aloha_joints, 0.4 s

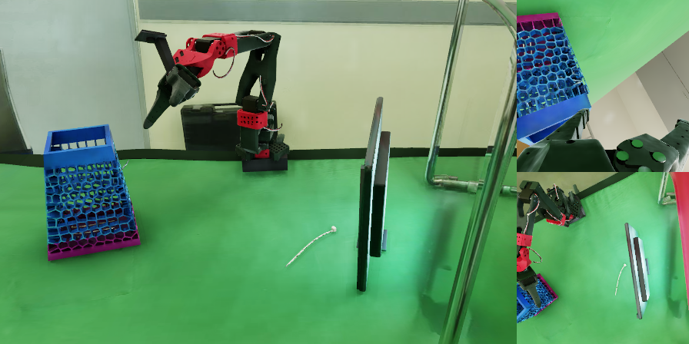R joints 34 -21 23 34 61, 231 -146 195, 68 -49 -54, 73 56 40, 74. Camera 855 41 383, -91 -6 -41, -4 100 -7
[0.597, -0.374, 0.409, 0.589, 1.065, 0.65]

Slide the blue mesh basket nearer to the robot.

[0.745, 0.349, -0.482, 0.740, 1.530, 0.44]
